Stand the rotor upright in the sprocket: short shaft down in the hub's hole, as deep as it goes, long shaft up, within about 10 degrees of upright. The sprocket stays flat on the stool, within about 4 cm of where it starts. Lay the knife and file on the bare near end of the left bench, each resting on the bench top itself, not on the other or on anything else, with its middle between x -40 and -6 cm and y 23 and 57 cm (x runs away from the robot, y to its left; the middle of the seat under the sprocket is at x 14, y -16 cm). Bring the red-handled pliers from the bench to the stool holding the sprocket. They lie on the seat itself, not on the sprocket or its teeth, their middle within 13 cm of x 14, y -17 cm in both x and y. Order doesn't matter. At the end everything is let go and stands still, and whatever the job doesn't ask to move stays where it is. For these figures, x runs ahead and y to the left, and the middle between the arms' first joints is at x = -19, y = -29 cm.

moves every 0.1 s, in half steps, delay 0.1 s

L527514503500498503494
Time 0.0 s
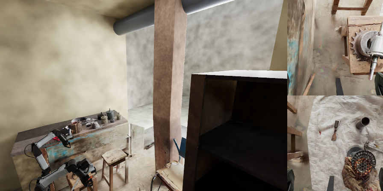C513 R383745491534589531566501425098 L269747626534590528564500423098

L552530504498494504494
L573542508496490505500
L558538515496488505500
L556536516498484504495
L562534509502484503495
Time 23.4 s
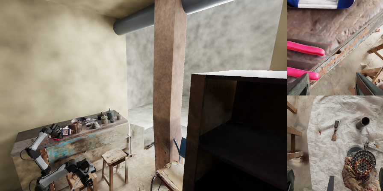C513 R383745491534589531566501425098 L240723634507574567599502487053

L571542512489550518500
L575542514489552518500
L577542510491554519500
L576540506493556518500
L573536501495554514500
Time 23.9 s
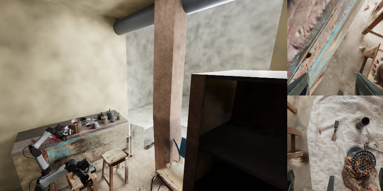C513 R383745491534589531566501425098 L253731634516582555590511457053

L566530501495548511500
L558526502498542507500
L542516504501530504500
L537514503501524502500
L536512501501522502500
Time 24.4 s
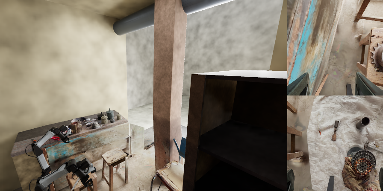C513 R383745491534589531566501425098 L261737634522586546576515436053

L536514501501522502500
L534516502500520503500
L531514502500518503500
L531514502500518500500
L530512500500518500500
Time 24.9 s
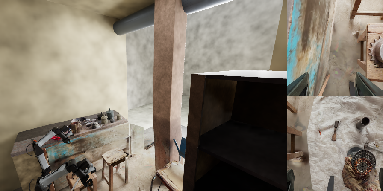C513 R383745491534589531566501425098 L265739633524588541567515428053

L527510500502514499500
L524506502502510499500
L520506503502508499500
L516504505502506499500
L515502504502504496500
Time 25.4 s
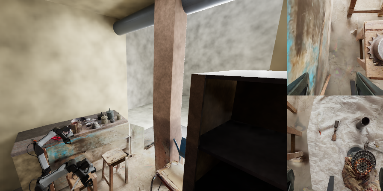C513 R383745491534589531566501425098 L267740633525588540564516425053

L515500504
L514500502
L508500501
L504500502
hold
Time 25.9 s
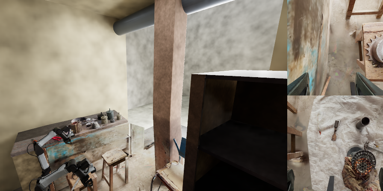C513 R383745491534589531566501425098 L269741634527588540563515424053

hold
hold
L517514493496516505495
L538530487494532509495
L555542480491546512500
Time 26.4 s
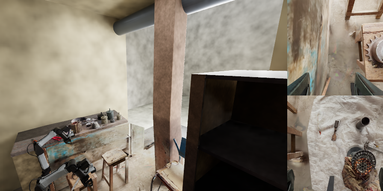C513 R383745491534589531566501425098 L270741633528588539560515422050

L563550478489552513500
L561548475489556513500
L561546472491556512500
L560546466492558509500
L557546463492558509500
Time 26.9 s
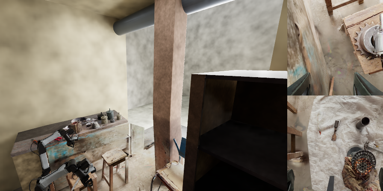C513 R383745491534589531566501425098 L282750629531592523531513406049

L555546460490558507500
L554546458489558505500
L553548454489558505495
L551548451488558504495
L548548447488558504500
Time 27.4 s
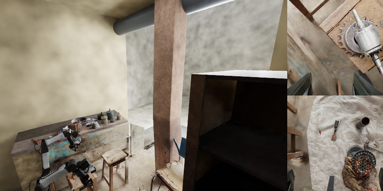C513 R383745491534589531566501425098 L293759621532595507495508400045

L547548446487558502500
L545548442487560502500
L541550440486560501500
L537550436486560501500
L535548432483558500500
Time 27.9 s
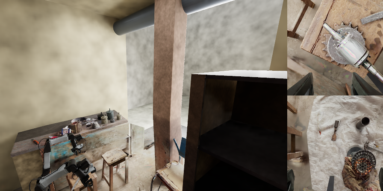C513 R383745491534589531566501425098 L303769611529595488457502410044

L532546429482558499500
L530546429482558499500
L524548425480558497495
L523548423480558497495
L518548420478558497500
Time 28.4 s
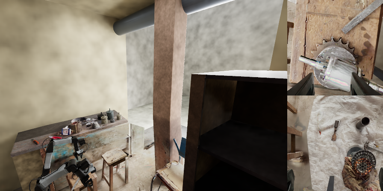C513 R383745491534589531566501425098 L310779599523593471428497431040

L515546419478556497500
L511546417476556495500
L507544415476556495500
L506544414474556495500
L503542413474556495500
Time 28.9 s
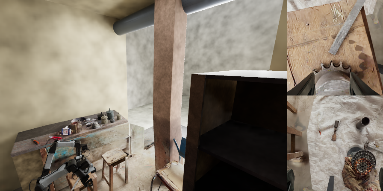C513 R383745491534589531566501425098 L314787586515589458409496458040

L498542412471554494500
L493540413471552494500
L489528434475538496500
L488530449479528498495
L486532461483520500495
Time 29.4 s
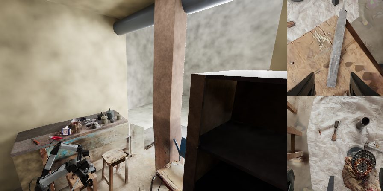C513 R383745491534589531566501425098 L316795573505583445401498489039

L487536465484516502500
L487536465484514505500
L489530468486512505500
L488522474486510505500
L487520475488508507500
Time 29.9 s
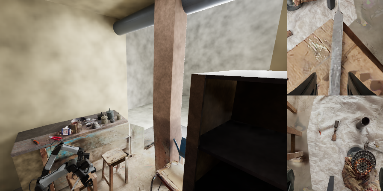C513 R383745491534589531566501425098 L316801569502581441400502499035

L485518476486508508500
L483518477487506509500
L482518476487506509500
L482514479487504509500
L483508480490504510500
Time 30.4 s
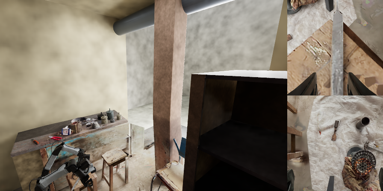C513 R383745491534589531566501425098 L316805567501580440400503503035

L483506483490502510500
L483504483491502512500
L481502484489500513500
L482502486489500513500
L482500489491500512500
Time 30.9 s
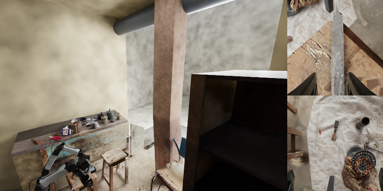C513 R383745491534589531566501425098 L316806566500579439400504504035

L486498491494500509500
L491496494496500505500
L495496496
hold
hold
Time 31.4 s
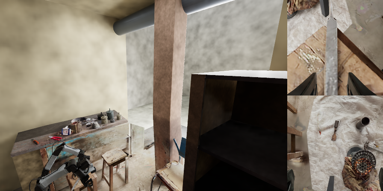C513 R383745491534589531566501425098 L314806565497577436400499504035

hold
hold
L503526490
L505552479
L505574469
L511586467
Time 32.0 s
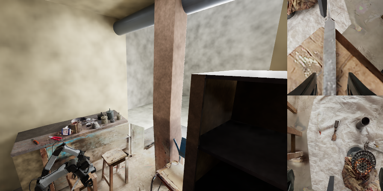C513 R383745491534589531566501425098 L313809562495577436400498506035

L515566477502494496500
L521546487502494493500
L519526496502494493500
L514528499505496496500
L508522501504496499500
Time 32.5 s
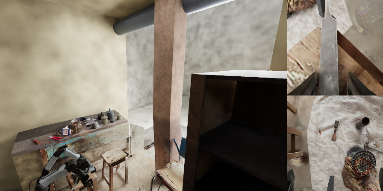C513 R383745491534589531566501425098 L313818557495576435400499506035

L506520505504496499500
L504520505504496499465
L504520505506496501465
L500518507507496502479
L500518507507498502479
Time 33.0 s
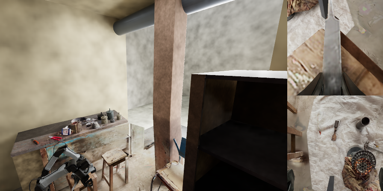C513 R383745491534589531566501425098 L314819557497575434400500505022

L500518507507498502479
L499494506506498501490
L500468503506498501490
L499432506506498501490
L499394508506500501490
L504356512
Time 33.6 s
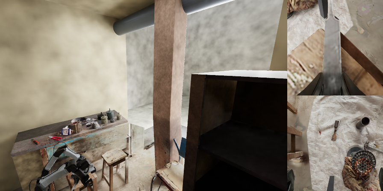C513 R383745491534589531566501425098 L313817557494576435400496504022

L507328512502498493490
L499322513
L487326512
L482372509
L478416507
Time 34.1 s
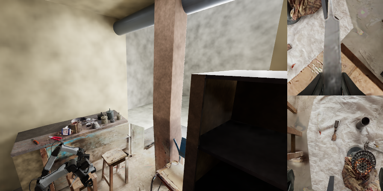C513 R383745491534589531566501425098 L318793558497578437400500505022

L474448505
L484458505
L490460507498500494490
L493460508500500493490
L498462507498500491490
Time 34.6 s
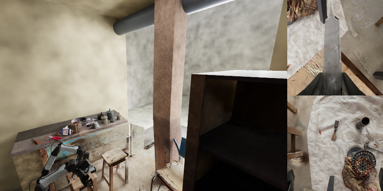C513 R383745491534589531566501425098 L314789559494577436400495504022

L500468503500500490490
L502480499500500493490
L502496499
L503504498
L504506499
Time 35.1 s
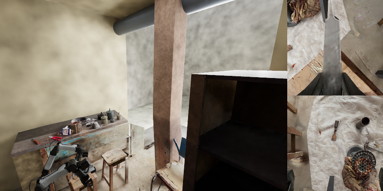C513 R383745491534589531566501425098 L314784559497577437400500504022

L503506498
L503506498
L504506499
L504506499
L503506498
L503506498
L503506498
L502506499
L502506499
L499504498
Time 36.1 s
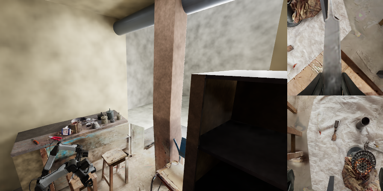C513 R383745491534589531566501425098 L315784559498577437400500504022

hold
hold
hold
L497490522506486505490
L496478545514472509490
L495466564521458512490
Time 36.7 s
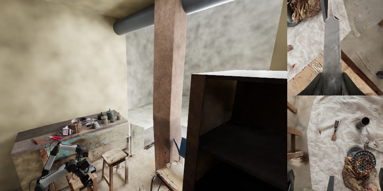C513 R383745491534589531566501425098 L315785560498577436400499502022

L491456576527450513490
L488444578530448508490
L485438578530446508490
L484440579530446508490
L482444577530444508490
